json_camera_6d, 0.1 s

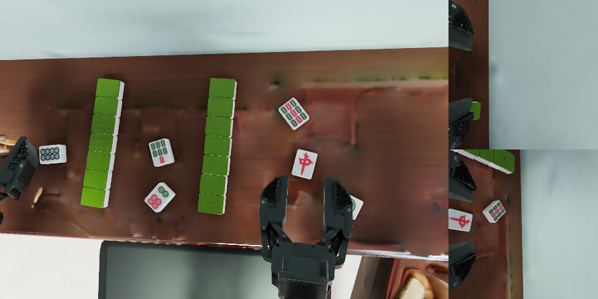R 125 47 601, 16 -82 56, 98 6 -19, 54. L -349 -18 624, 12 -84 52, 98 3 -19, 65. Camera 715, -18 -4 -98
{"right": {"position": [0.125, 0.047, 0.601], "rotation": [-0.120, -0.574, -0.810, 0.981, 0.059, -0.187], "gripper": 0.054}, "left": {"position": [-0.349, -0.018, 0.624], "rotation": [-0.140, -0.537, -0.832, 0.982, 0.030, -0.186], "gripper": 0.065}}

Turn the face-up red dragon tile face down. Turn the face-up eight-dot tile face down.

{"right": {"position": [0.124, 0.044, 0.616], "rotation": [-0.088, -0.565, -0.820, 0.976, 0.116, -0.185], "gripper": 0.053}, "left": {"position": [-0.345, -0.003, 0.661], "rotation": [-0.155, -0.537, -0.829, 0.983, 0.003, -0.186], "gripper": 0.064}}
